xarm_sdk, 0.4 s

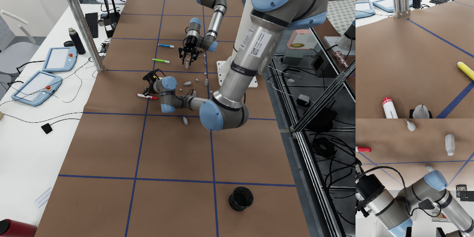R 361 152 219, 18 95 -26, -98 18 -2, 40. L 617 211 30, 54 -46 -70, -65 -76 0, 21. Camera 383 1114 1006, 2 -57 -82, -100 -3 0
right.set_servo_cartesian([361.4, 152.4, 218.8, -176.7, 74.8, -97.1])
right.set_gripper_position(387)
left.set_servo_cartesian([617.0, 210.5, 29.6, -179.8, -45.5, -40.8])
left.set_gripper_position(199)

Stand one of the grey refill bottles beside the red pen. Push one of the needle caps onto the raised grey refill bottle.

right.set_gripper_position(385)
left.set_servo_cartesian([616.8, 210.2, 22.3, -179.8, -45.5, -40.8])
left.set_gripper_position(0)
